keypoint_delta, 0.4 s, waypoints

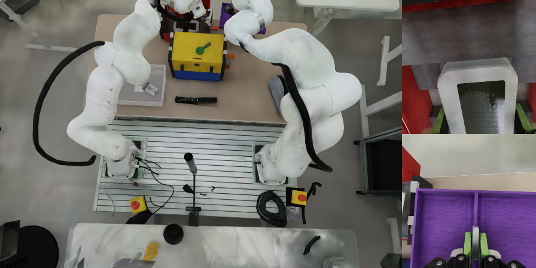R 170 936 780, 5 89 45, 99 0 -12, 8. L -82 1118 854, -15 99 2, -13 0 -99, 71. Camera 1164, 0 98 22, 100 0 0

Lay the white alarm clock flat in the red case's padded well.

R500500500507500499492500501 L500509500506500540495500460
